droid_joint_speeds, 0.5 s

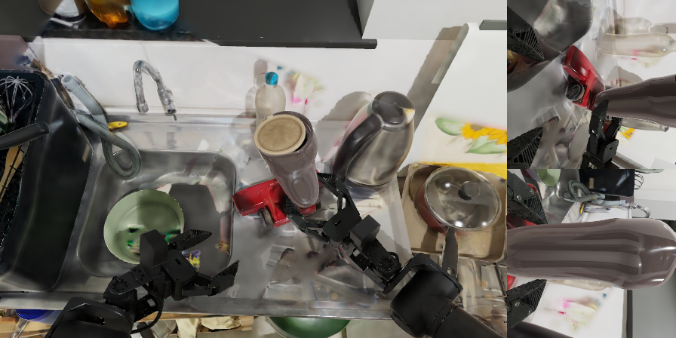R joints 5 -33 29 -88 -18 -23 -5, 496 -153 102, 91 41 -4, 41 -90 13, 79. L joints 4 28 -19 -108 19 27 -39, 401 23 60, 37 -84 -40, -84 -49 24, 95. Camera 160 30 820, 48 -11 -87, -23 -97 0

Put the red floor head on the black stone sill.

[-0.03, -0.24, 0.01, -0.04, -0.31, 0.03, 0.50, 0.60, 0.00, 0.00, 0.00, 0.00, 0.00, 0.00, 0.00, 0.00]
